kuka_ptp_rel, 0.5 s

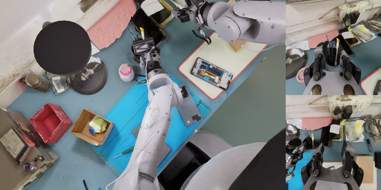R joints -32 -11 24 -113 -6 34 26, 506 -359 224, 76 0 -65, 0 -100 0, 58. L joints 44 -103 -18 -53 48 37 1, 528 -196 148, 88 -40 -26, -41 -91 1, 29. Camera 271 45 998, 12 -12 -99, -69 -72 0

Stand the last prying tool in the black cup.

R: GRIP(59.6)
L: PTP_REL {A1 -0.69, A2 22.96, A3 3.57, A4 -42.39, A5 7.86, A6 15.02, A7 -34.49}
L: GRIP(30.2)
